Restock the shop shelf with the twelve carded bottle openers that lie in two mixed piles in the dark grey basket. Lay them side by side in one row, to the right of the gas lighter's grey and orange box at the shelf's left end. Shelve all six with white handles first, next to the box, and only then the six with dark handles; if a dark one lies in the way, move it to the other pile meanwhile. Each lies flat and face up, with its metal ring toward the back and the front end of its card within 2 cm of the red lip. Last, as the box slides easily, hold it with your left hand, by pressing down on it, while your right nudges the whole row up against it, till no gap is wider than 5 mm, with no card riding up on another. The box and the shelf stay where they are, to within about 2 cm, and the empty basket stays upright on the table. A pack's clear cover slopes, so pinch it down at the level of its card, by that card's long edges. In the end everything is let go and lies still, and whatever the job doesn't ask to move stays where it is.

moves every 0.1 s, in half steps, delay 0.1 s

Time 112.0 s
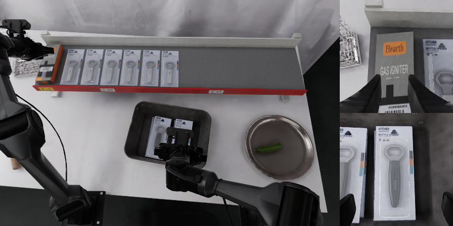C566 R507691302509585552599499485089 L381668387503584554600499496027

hold
hold
R501522516500502500494
R505544532502502500494
R503562542502502500494
R503570544
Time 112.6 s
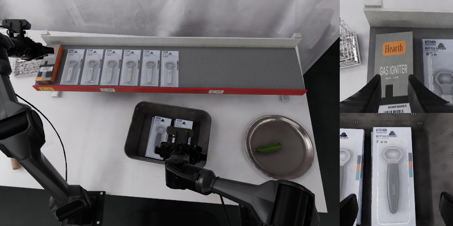C566 R508695305510585552599498484083 L381667387503584554600499496027

R501576536
R502580526
R501564514
R500544506
R500522504
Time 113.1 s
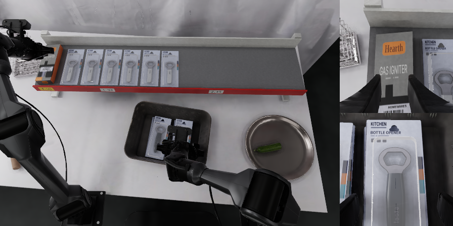C566 R508709311510584553599498484081 L381667387503584554600499496027

R500510502
R502506502
R502504500
R502504500
R504504500
R504504500500502500494
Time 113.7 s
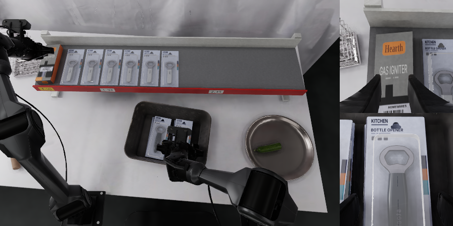C566 R508711311510584553599499484081 L381667387503584554600499496027

R502504500500502500494
R500502500500500500488
R500500500500500500488
R500500500500500500488
R500500500500500500488
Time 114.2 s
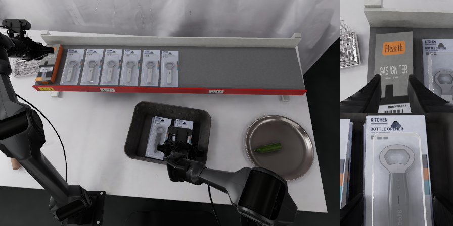C566 R508711311510585553599499483068 L381667387503584554600499496027

R500500500500500500494
R502500500500500500494
R500472500500500500494
R500444500500500500504
R500400500500498500500
